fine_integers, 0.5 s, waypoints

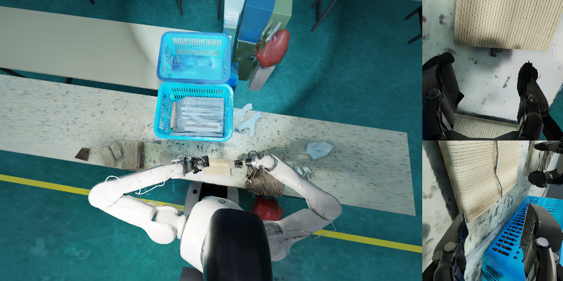R 320 -59 67, -22 84 -50, -13 48 87, 61. L 282 162 48, 14 -40 -91, -95 -31 -1, 65. Camera 299 81 1013, 17 3 -98, 15 -99 0
31970,-5872,6655,3331,-25958,-15022,6128,28238,16242,4810,23041,-16767,5150,6522

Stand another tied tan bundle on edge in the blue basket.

31965,-5887,6654,3340,-25957,-14989,6045,27927,15958,4374,22996,-16779,5110,6632
